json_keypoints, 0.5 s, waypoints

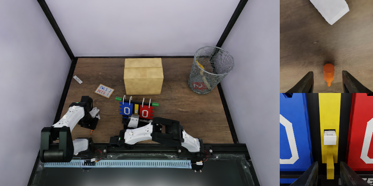R 185 41 78, 94 -16 -30, -18 -98 -2, 28. L 143 314 28, -7 2 -100, -25 -97 0, 35. Camera -172 3 959, 52 1 -86, 0 -100 -1
{"right": {"points": [72.5, 60.2, 114.0, 189.4, 64.3, 78.1, 180.9, 17.2, 77.0]}, "left": {"points": [151.5, 312.6, 147.3, 136.3, 287.9, 27.7, 150.0, 341.1, 27.6]}}

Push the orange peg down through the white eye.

{"right": {"points": [72.5, 60.3, 114.0, 189.4, 64.3, 78.1, 180.9, 17.2, 77.0]}, "left": {"points": [150.7, 312.3, 141.7, 134.5, 287.4, 22.3, 148.3, 340.2, 21.9]}}
